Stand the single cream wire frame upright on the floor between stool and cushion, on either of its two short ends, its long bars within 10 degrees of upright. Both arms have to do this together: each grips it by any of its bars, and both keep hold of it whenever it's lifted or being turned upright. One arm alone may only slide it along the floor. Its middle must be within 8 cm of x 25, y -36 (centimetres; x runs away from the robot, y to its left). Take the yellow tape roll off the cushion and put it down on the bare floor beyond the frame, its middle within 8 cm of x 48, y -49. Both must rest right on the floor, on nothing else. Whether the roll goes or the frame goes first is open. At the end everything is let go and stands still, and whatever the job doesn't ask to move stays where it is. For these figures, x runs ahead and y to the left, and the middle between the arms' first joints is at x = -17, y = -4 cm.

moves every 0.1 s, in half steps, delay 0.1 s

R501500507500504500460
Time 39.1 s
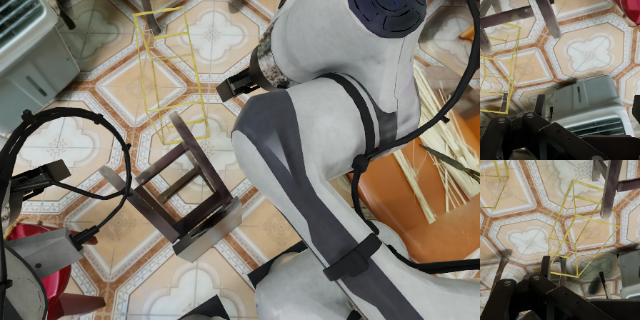C568 R502619332475587542413499450088e565578196 L416616285475586544412498453088e500578158

R501498514498510499460
R505498532496522498460
R508496552495534497468
R513494573491546495483
R516494585489552494492
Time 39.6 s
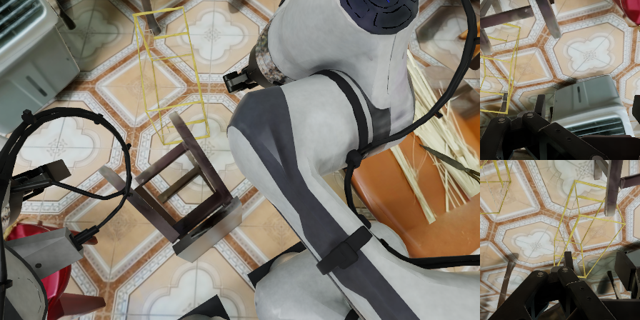C568 R503619334478588542409498458044e562575197 L416616285475586544412498453088e500578158

R519498592488556493500
R518502594488556493500
R520508590488556496500
R521510588488556496500
R524512583490556497500
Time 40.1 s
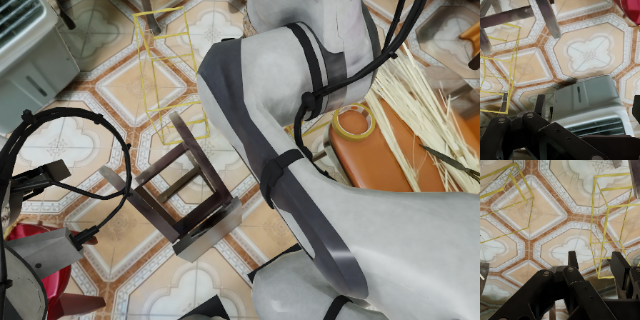C568 R506621347493592540400496491039e547562207 L416616285475586544412498453088e500578158

R525514581490554497500
R527518578492554498500
R528520576491554500500
R528524574491556500500
R529528572491556500500
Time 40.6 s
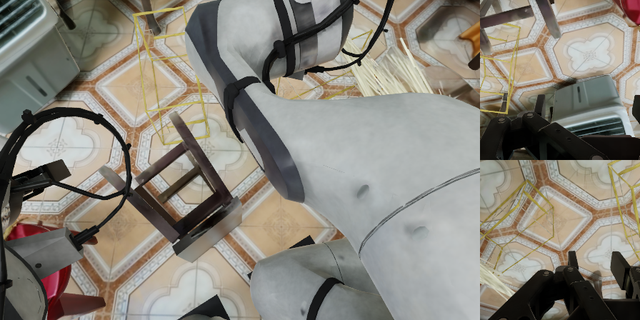C568 R510626359504594533403495525039e537554221 L416616285475586544412498453088e500578158

R529532570491554500500
R530534566490554502500
R530538563490554502500
R532538560490554502500
R531542557492556502500
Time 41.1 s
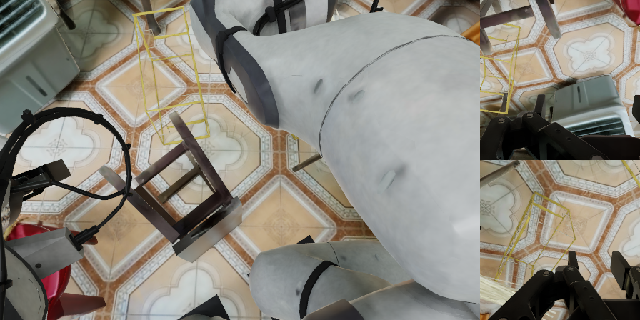C568 R515635370511597524420494559039e531550238 L416616285475586544412498453088e500578158

R532542555492556502500
R534546552491554504500
R532546551493554505500
R533548549493554505500
R531550548493554505500
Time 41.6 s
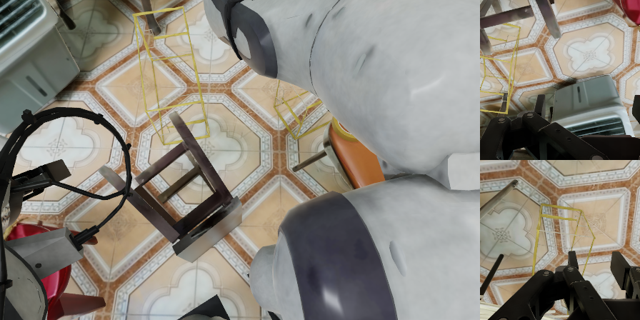C568 R521646377512598515445494583039e530550253 L416616285475586544412498453088e500578158

R529552547495554504500
R529554547495554504500
R529556547497554505500
R531558548499554506500
R531558548501554507500
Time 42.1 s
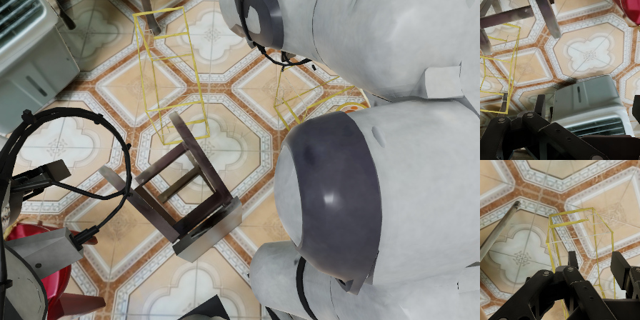C568 R525656382510599507474496596039e531551264 L416616285475586544412498453088e500578158

R530560546502554508500
R528560545504554509500
R525562543504554509500
R522562539503554511500
R520562538505554512500
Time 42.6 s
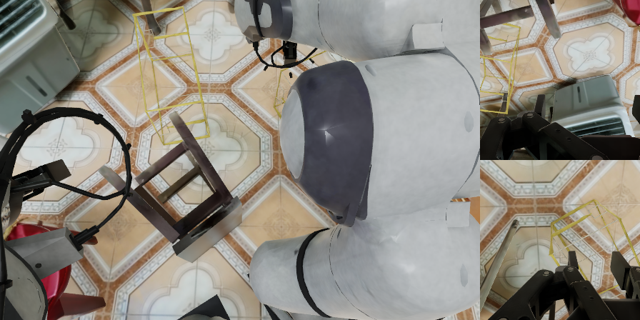C568 R531670388507600505511494599039e533554276 L416616285475586544412498453088e500578158

R519560537505556512500
R515560535507556513500
R513560534507556513500
R512560533507556513500
R511560531509556514500
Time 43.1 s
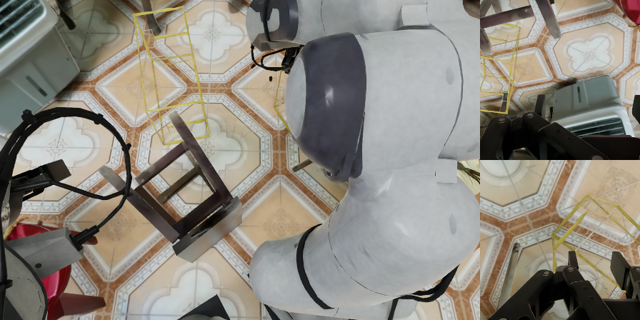C568 R535682392504600506543493590039e535558285 L416616285475586544412498453088e500578158

R509560530510556512500
R506558528510556512500
R503556524509554509500
R498540517507540508500
R497534514508536506500
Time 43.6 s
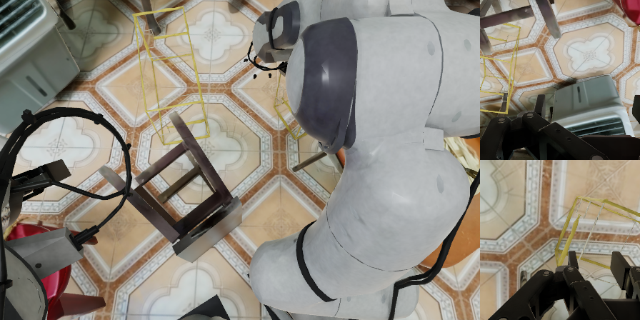C568 R538692396501599510568492573039e536561291 L416616285475586544412498453088e500578158

R496526512508534506500
R497524510506532506500
R496520507506528506500
R496518507506524506500
R497518505507524504500
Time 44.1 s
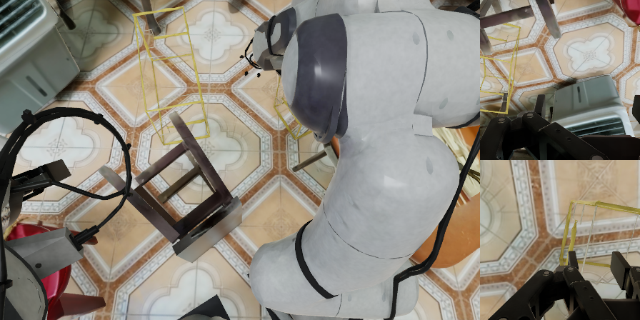C568 R538698397501599513580492559039e536563295 L416616285475586544412498453088e500578158

R495518504505524503500
R496514503505520503500
R495512502504516502500
R496510503505516503500
R496506503504512502500
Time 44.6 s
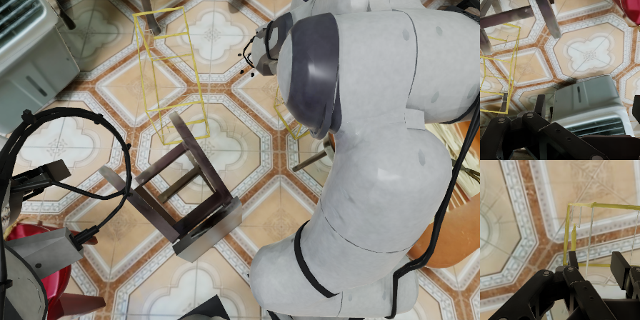C568 R538701398501599515586491551039e535565297 L416616285475586544412498453088e500578158

R497504501503510504500e483502502
R497502501503506504500
R496500503
R496500503
hold
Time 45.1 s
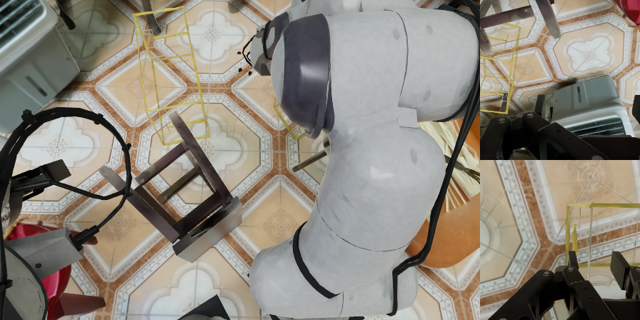C568 R538701398501599515588492547039e533565297 L416616285475586544412498453088e500578158

hold
hold
hold
hold
hold
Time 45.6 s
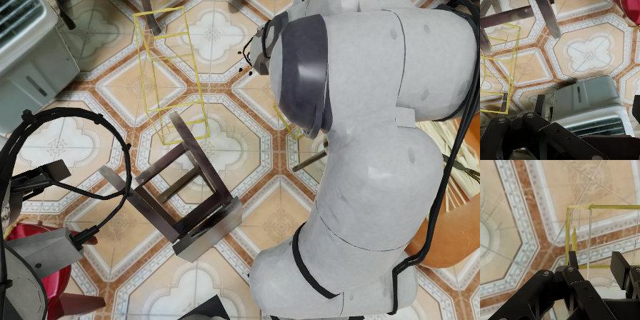C568 R538701398501599516588492547039e533565297 L416616285475586544412498453088e500578158

hold
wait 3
R501510503
R504522505
R505536507
R504544509
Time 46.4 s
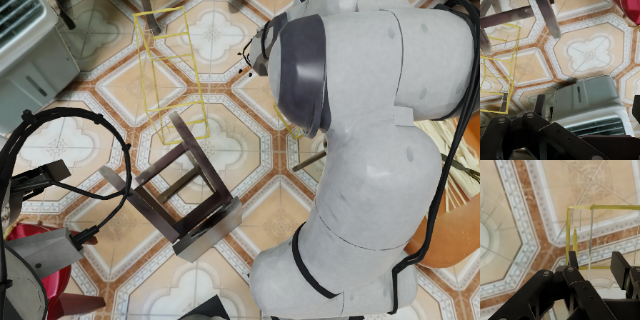C568 R538703398500599516588492547039e533566298 L416616285475586544412498453088e500578158

R503544511
R501538514e488526530
R502530517e486522526
R501522519
R499520520
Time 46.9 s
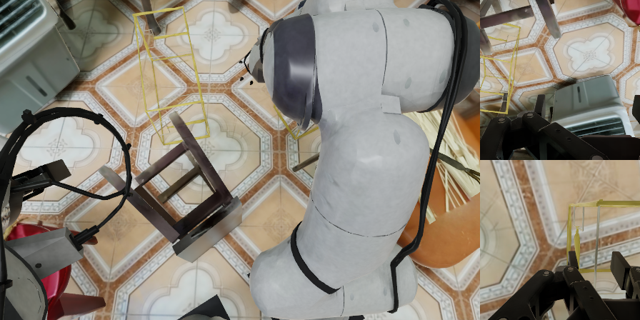C568 R539710398500599516588492547039e532569302 L416616285475586544412498453088e500578158

R497518519
R500520518
R500516518
R498512517
R498506517
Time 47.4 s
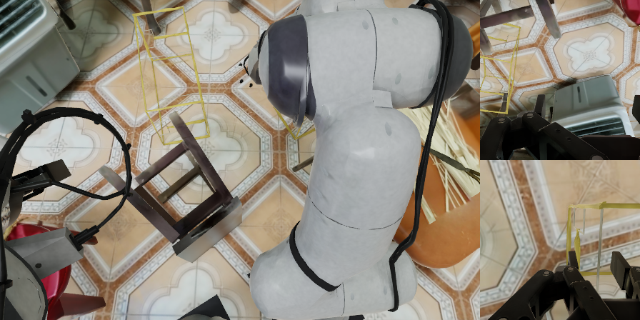C568 R539713399501599516588492547039e531571304 L416616285475586544412498453088e500578158

R499502515
R497502514
R498502512
R498502512
R498502512
R498502512
R498502512
R498502512
R498502508
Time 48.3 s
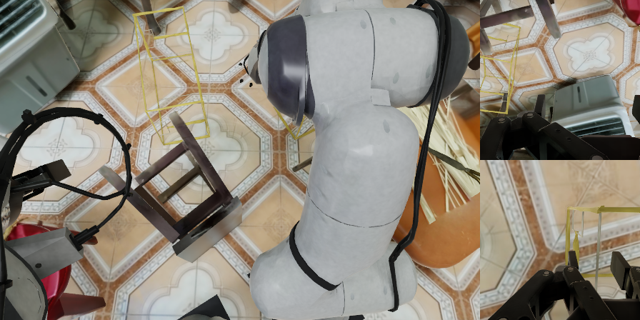C568 R539713400501599517588491547039e531572305 L416616285475586544412498453088e500578158

R498502504
hold
hold
hold
hold
R498500499498500499460
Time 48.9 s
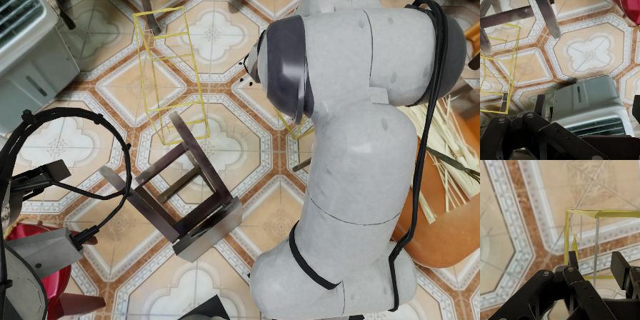C568 R539714401501599517588491547039e531572306 L416616285475586544412498453088e500578158

R496500498498500499460
R497500496498500499461
R499500497498500499477
R499500497498500499492
R501500498498500499495
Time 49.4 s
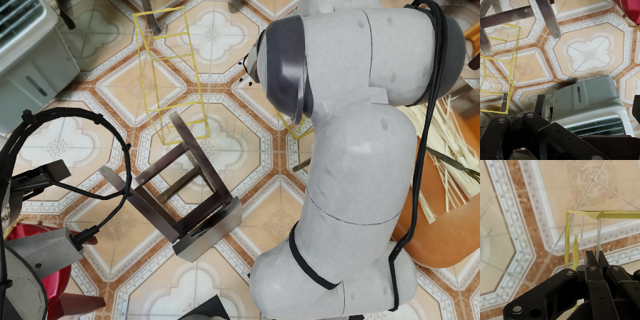C568 R538714401501599517588491547005e530572306 L416616285475586544412498453088e500578158

R501500498498500499495
R501500498498500499495
hold
hold
hold
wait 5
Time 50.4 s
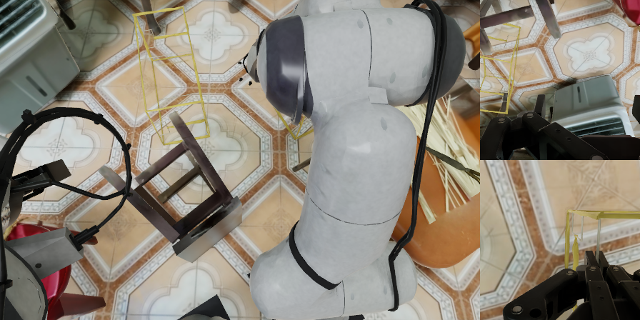C568 R538714401501599516588492547005e530572306 L416616285475586544412498453088e500578158

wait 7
R497498496499500502495
R495494497498498504495
R483488493496490507495
R471484491495482509495
R454482484494472511495
R439480479495464513495
R434480471496458512495
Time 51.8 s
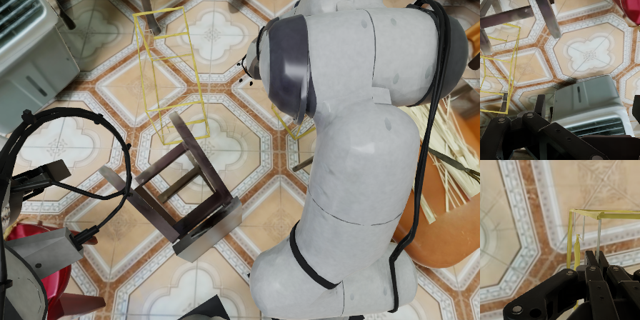C568 R534714399497599512583495556005e531572306 L416616285475586544412498453088e500578158

R432480466497454510495
R437480457498454508495
R440480450498452508495
R447480442500452509495
R452480436501452507495
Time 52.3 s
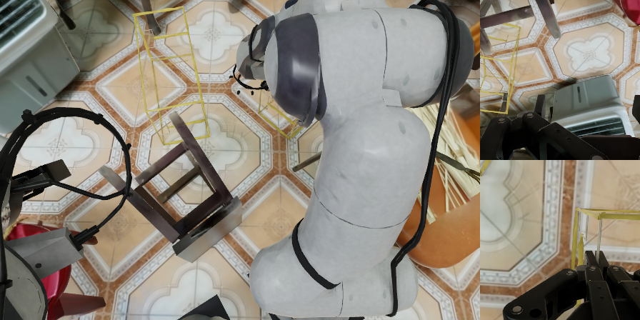C568 R524714395492599508566500575005e532571304 L416616285475586544412498453088e500578158

R460480431499452506495
R462478427499452506495
R465478425499452506495
R469478422500452504495
R473478420500452504495
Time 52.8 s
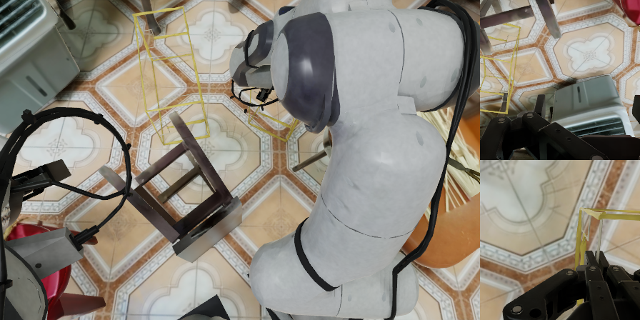C568 R516714385488599502542503591005e534568301 L416616285475586544412498453088e500578158

R476478417500452504495
R480478414501452503495
R483478414501452503495
R486478411501452503495
R487478409501452503495
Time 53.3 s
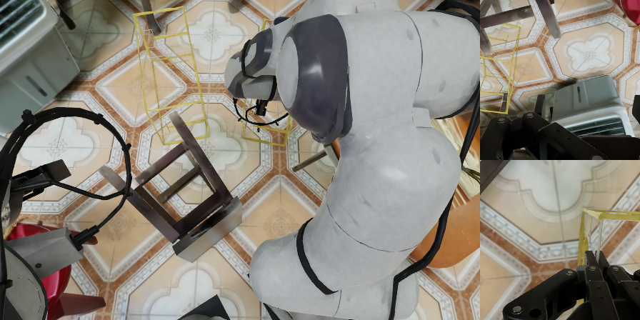C568 R512714372486599496514506599005e534564297 L416616285475586544412498453088e500578158

R491480411500454500495
R494480418502458501495
R498480436503468499495
R500482445503472499495
R502484454504474500495
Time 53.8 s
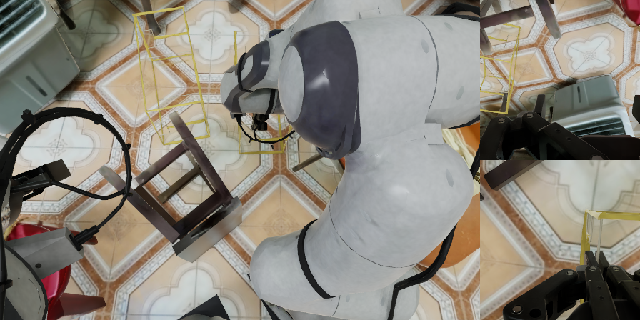C568 R509714360487599490491509599005e534561292 L416616285475586544412498453088e500578158

R502486458504476500495
R504486466504482500495
R504488471504484500495
R503492472504486500495
R504496471504486500495
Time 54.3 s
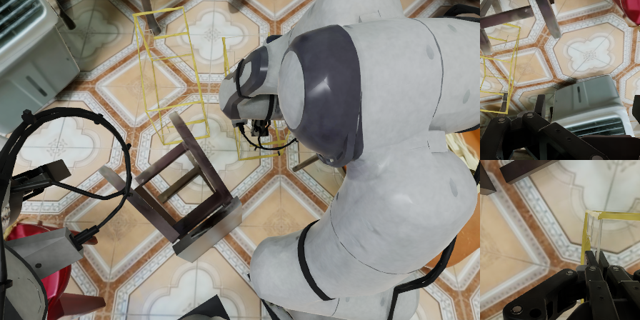C568 R509714355488599488481509598005e534560290 L416616285475586544412498453088e500578158

R504498471504486500495
R504500471504486500495
R504502471504486500495
R503502472504490500495
R504502475504492500495
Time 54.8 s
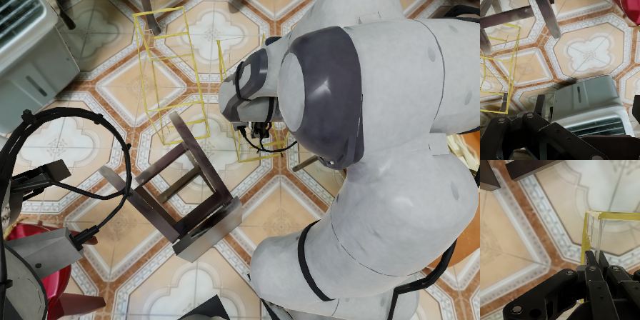C568 R509714353488599488477509597005e534560289 L416616285475586544412498453088e500578158

R503502477504492500495
R503502477504492500495
R505502478504492500495
R505502478504494500495
R505502478504494500495
R505502478504494500495
R505502478504494500534 L500500500500500500460
R505502478504494500534 L500500500500500500460
R505502478504494500534 L500500500500500500460
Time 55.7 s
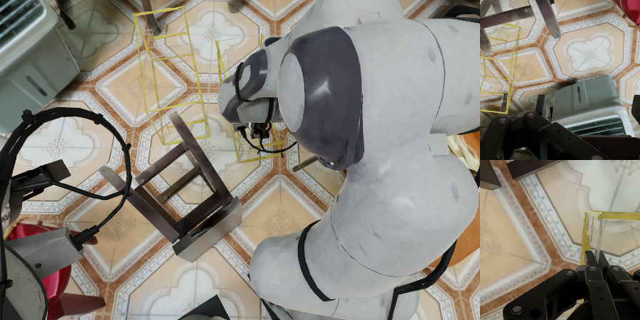C568 R509714353489599488476509597011e534560289 L416616285475586544412498453078e500578158

R504500484504494500523 L500500500500500500470
R503494495506496501511 L500500500500500500486
R504490502 L500500500500500500492
R502488505
R501488507
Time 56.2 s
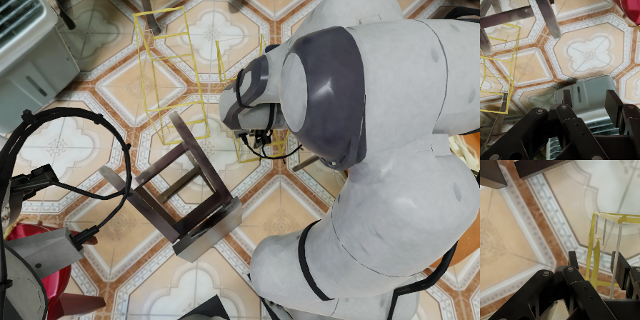C568 R509716349489599487474509596039e534560289 L416616285475586544412498453039e500578158

R501488507
R502488505
R502488505
R502488505
R502488505
R502488505 L508500511499504502500
R502488505 L516500520501508503500
R501486503 L536504544499518506500
R502486501 L551506566500526509500
